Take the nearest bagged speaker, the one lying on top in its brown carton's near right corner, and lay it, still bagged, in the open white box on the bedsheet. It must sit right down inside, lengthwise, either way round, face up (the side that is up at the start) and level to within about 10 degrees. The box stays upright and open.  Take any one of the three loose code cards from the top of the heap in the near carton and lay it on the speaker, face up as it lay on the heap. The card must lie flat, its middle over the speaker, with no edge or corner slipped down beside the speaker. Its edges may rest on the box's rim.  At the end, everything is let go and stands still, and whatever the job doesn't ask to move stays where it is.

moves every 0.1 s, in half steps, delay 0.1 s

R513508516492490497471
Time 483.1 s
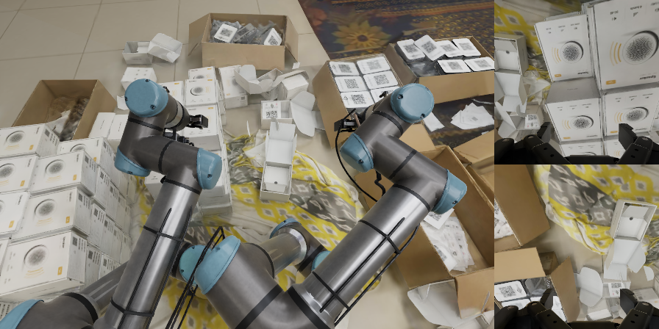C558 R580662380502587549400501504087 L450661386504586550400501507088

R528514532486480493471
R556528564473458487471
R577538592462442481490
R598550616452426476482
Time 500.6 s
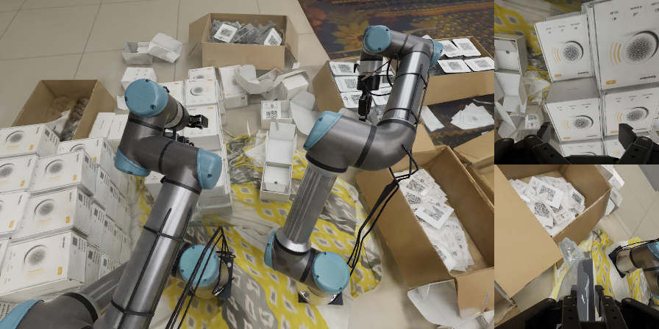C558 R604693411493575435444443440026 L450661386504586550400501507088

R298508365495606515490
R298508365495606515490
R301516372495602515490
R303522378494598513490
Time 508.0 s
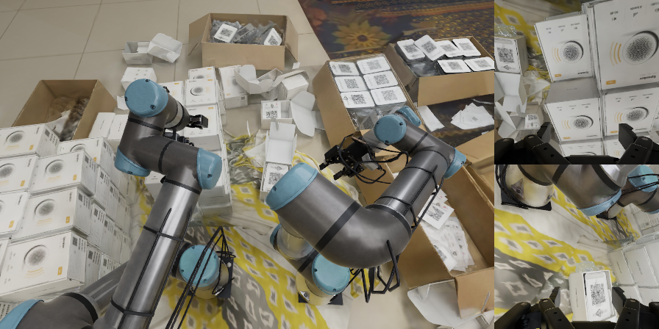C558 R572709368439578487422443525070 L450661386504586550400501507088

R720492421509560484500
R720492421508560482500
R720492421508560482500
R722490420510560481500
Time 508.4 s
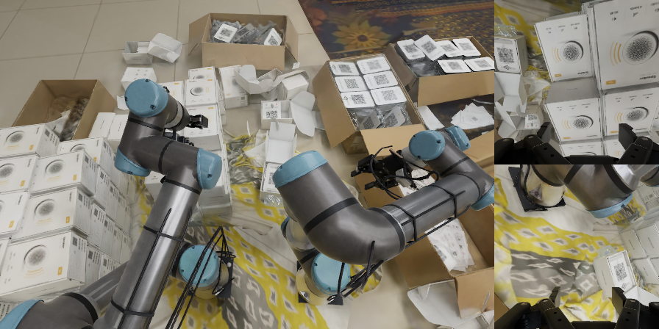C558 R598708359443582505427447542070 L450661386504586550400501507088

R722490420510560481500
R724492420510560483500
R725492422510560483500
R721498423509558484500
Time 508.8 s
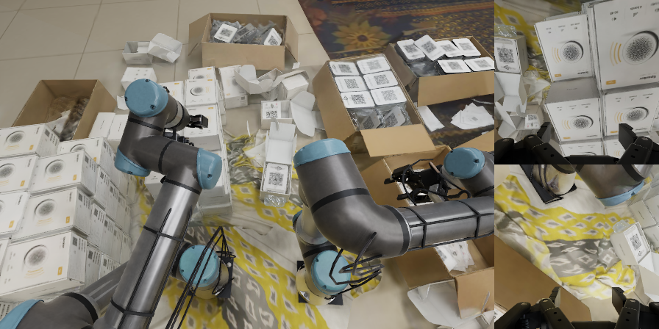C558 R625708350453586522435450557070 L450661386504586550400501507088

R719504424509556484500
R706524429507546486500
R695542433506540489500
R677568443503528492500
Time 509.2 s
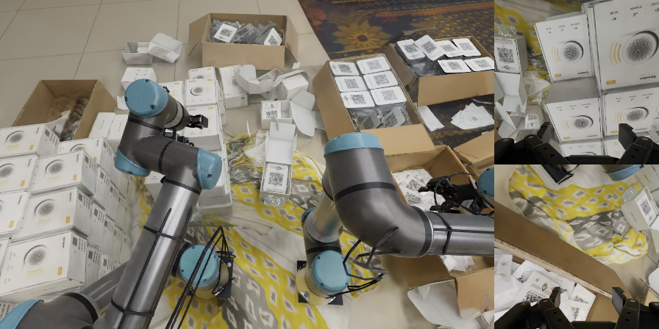C558 R651708342465587534447451569070 L450661386504586550400501507088

R664590448502520495500
R649606454500512496500
R639614460501506497500
R614602468
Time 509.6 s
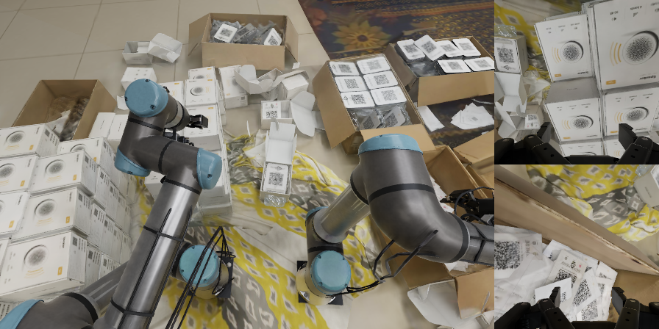C558 R671718336470587538452452573070 L450661386504586550400501507088

R590586473
R562558482
R538534487
R522518491
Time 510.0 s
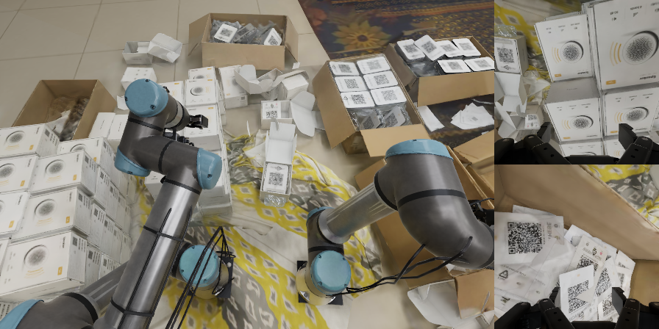C558 R683729333471587539453451573070 L450661386504586550400501507088

R512508493
R507502495
R505500496
R503500497
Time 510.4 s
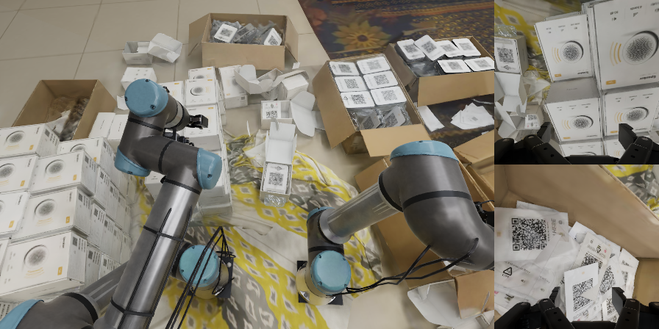C558 R684731332471587539453451573070 L450661386504586550400501507088

R503500497
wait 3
R501520497500500500460
R503540497502500499460
R505566496502500499460
R505586496504500500490
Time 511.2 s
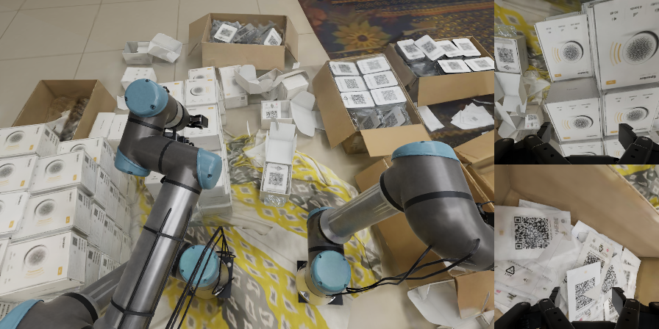C558 R685733331472588539452452573065 L450661386504586550400501507088

R506590498504500500460
R504588500504500500474
R500576504503500501487
R495564509503500501487
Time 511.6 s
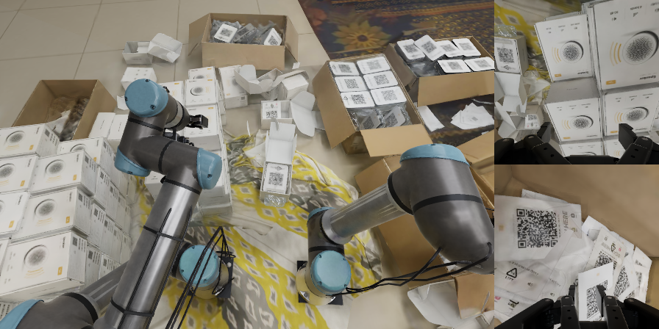C558 R686743331472587540452451573027 L450661386504586550400501507088

R491550514503500501495
R486538519
R485530521
R483524522
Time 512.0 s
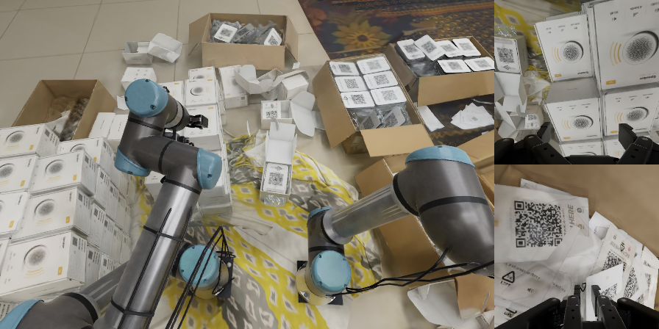C558 R686749332472587541452450572018 L450661386504586550400501507088

R486516519
R490510513
R493506509
R494504507
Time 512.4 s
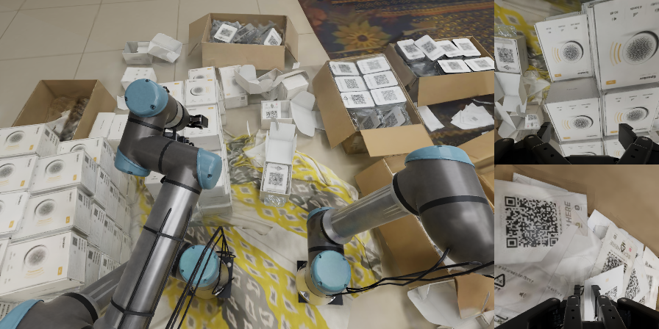C558 R684751334472587541452450572018 L450661386504586550400501507088

R496502506
R495502504
R497502503
R497502503
R497502503
R497500503
R497500503
R497500503
R497500503
R497500503
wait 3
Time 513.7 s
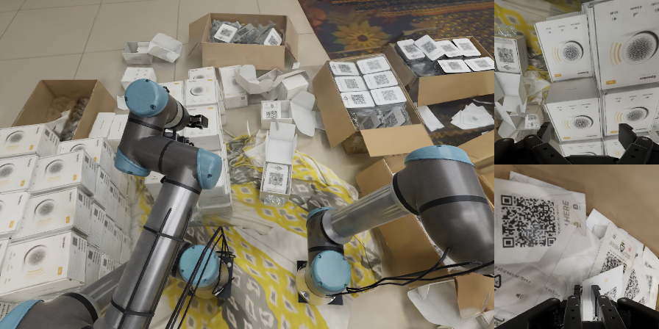C558 R684752334471586541452450572018 L450661386504586550400501507088

hold
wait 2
R500498500500500500483
R499494503500500500483
R498480507503500503483
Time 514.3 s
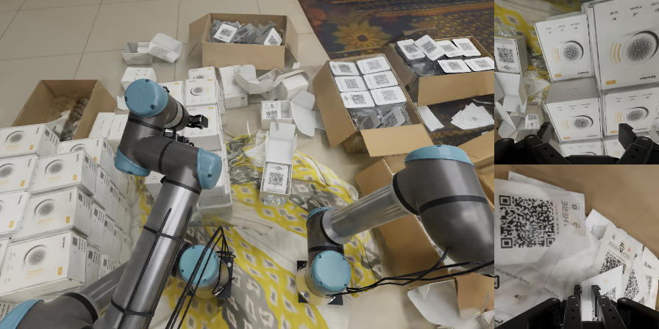C558 R684752335471586542453449572018 L450661386504586550400501507088

R498464512506500504490
R497446519509502507489
R495432526512502508490
R486416536513502510491
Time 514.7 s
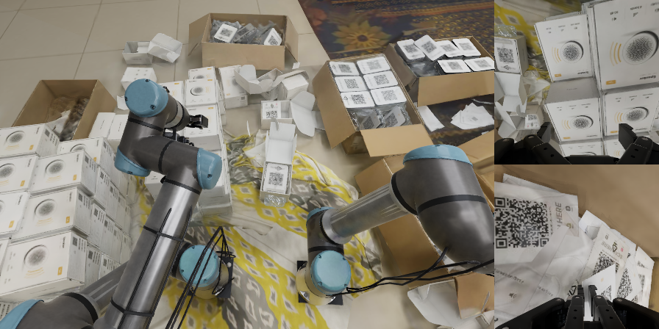C558 R683748336469585543454447571008 L450661386504586550400501507088

R479404545515502511493
R468374545513500510495
R462346541509496507500
R456322537509494505500
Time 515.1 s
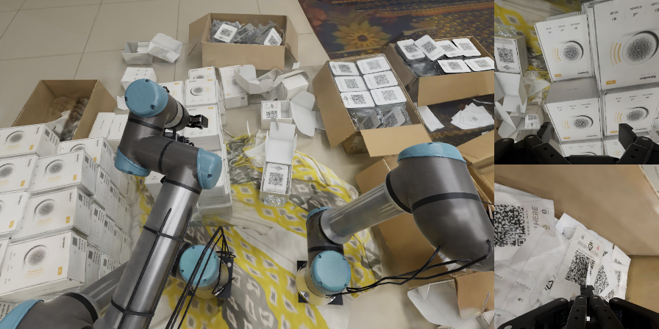C558 R680737341466581548457441568001 L450661386504586550400501507088

R453306534506492504500
R442308532506490504500
R433314531505488502500
R409340532508484503500
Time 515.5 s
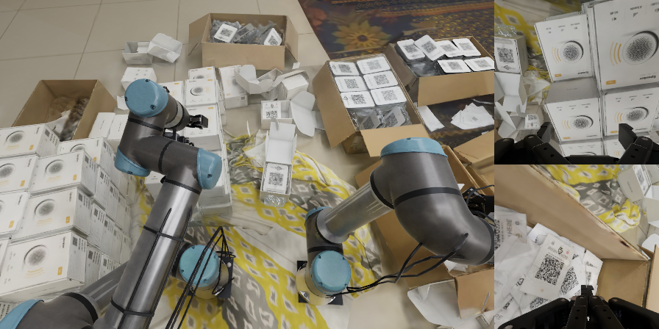C558 R675715345463578550457438565001 L450661386504586550400501507088

R388364533510482504500
R353404537513476506500
R326438539514474507500
R299470541516470509500
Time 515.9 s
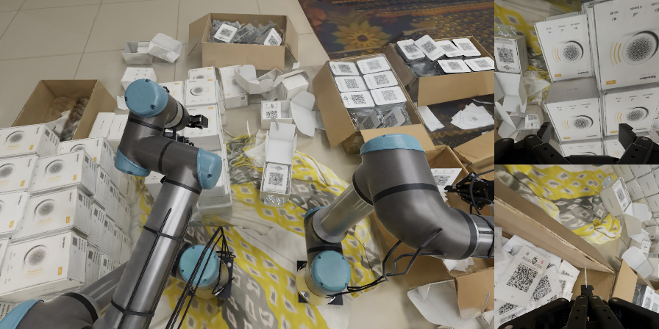C558 R662698349457576550453435560001 L450661386504586550400501507088

R282492541517466510500
R271506541519464510500
R265514542519464510500
R263518542520464512500
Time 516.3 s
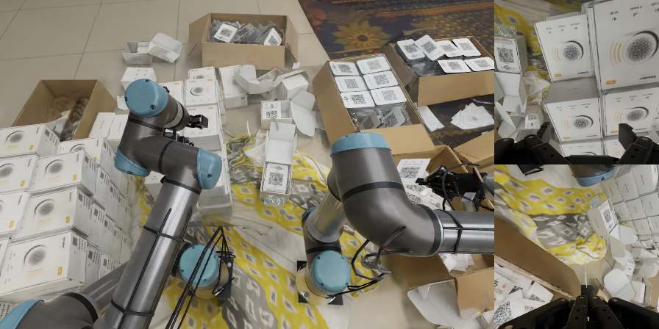C558 R636696354448570548449429548001 L450661386504586550400501507088

R262520541520464512500
R262522541520462512500
R262522541518462512500
R260522541517462510500
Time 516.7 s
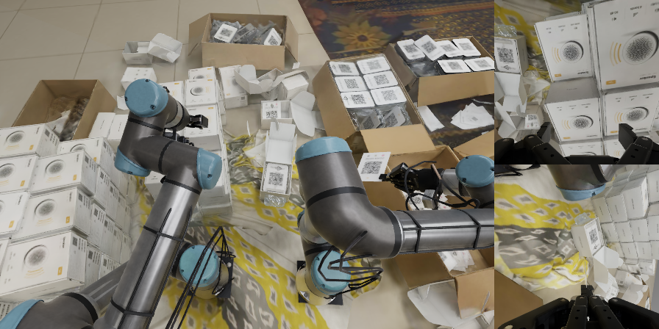C558 R608698359437564545446423534001 L450661386504586550400501507088

R260522541517462510500
R264526540519464510500
R266532539519466510500
R285548534516472509500
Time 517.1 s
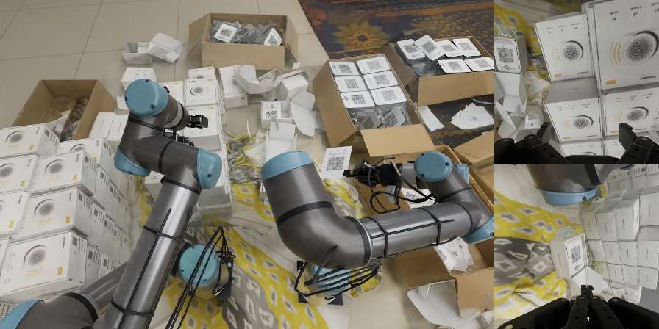C558 R579701365428558539445419520001 L450661386504586550400501507088

R305562530512476508500
R332582526509482505500
R350598523506488504500
R366612521503492503500
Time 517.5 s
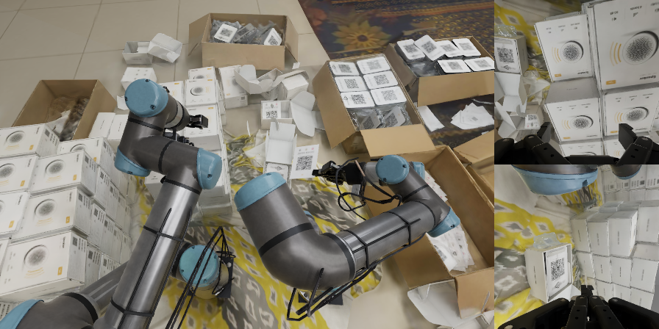C558 R555708369422553534447416509001 L450661386504586550400501507088

R376622519
R396608515
R415594512
R443564508
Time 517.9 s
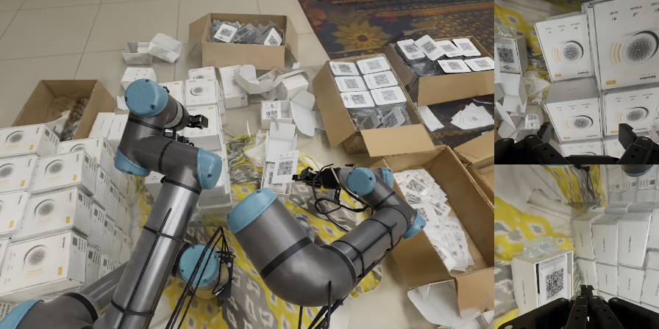C558 R540721371421552532447415507001 L450661386504586550400501507088

R465540505
R482522503
R492510501
R496506501
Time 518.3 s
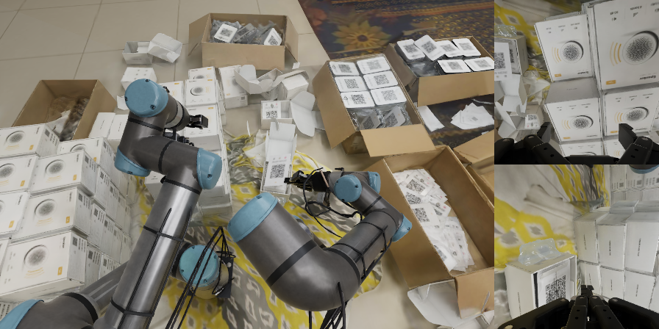C558 R534727372421552532447415507001 L450661386504586550400501507088

hold
hold
hold
hold
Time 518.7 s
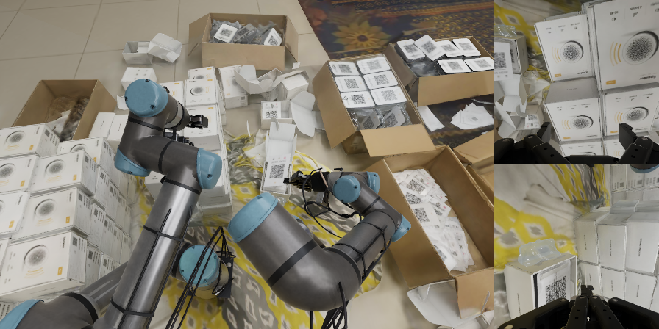C558 R534728372421552532447415507001 L450661386504586550400501507088

R504518500497496499500
R508538499496492500500
R508548499496490500500
R508552499496492500500
R504552499497494499500
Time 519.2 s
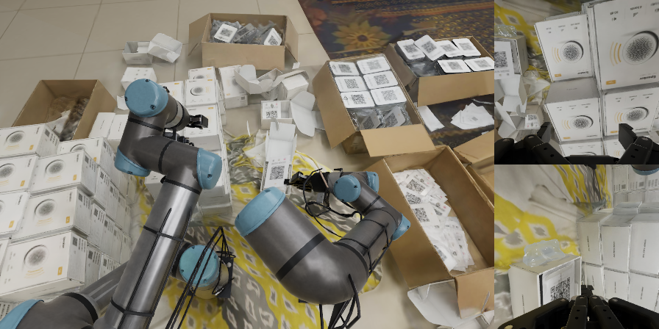C558 R534731372420552530447415507001 L450661386504586550400501507088

R502548499
R502536499
R502524499
R502514499
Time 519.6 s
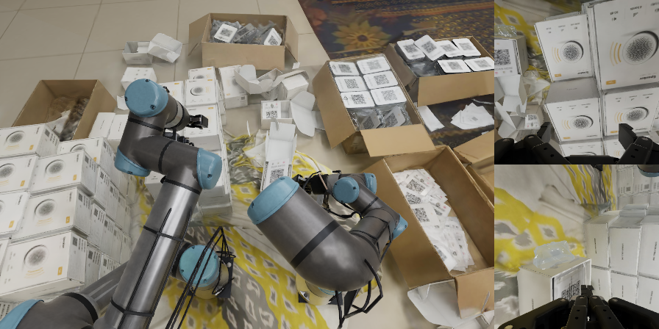C558 R535737372420553528447416506001 L450661386504586550400501507088

R500508500
R500504500
hold
hold
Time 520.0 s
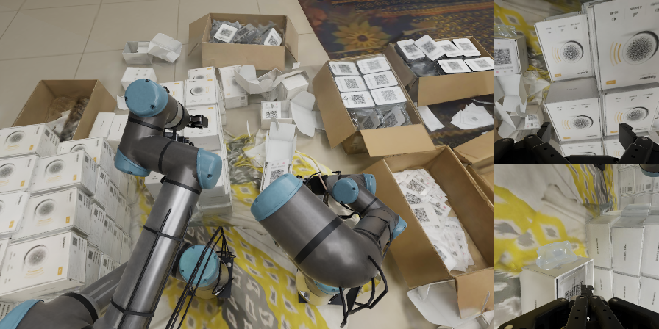C558 R535738372420553528447416506001 L450661386504586550400501507088

hold
hold
R499498498499500498540
R499498498499500496540
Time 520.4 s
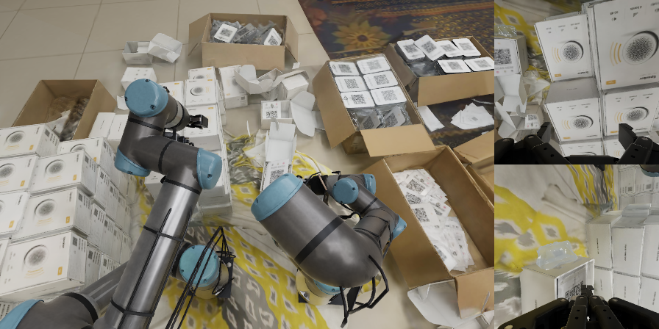C558 R535738372420553528447416506001 L450661386504586550400501507088

R511490496499500492540
R522484491499500487540
R532472489498500484528
R539462489497500482512
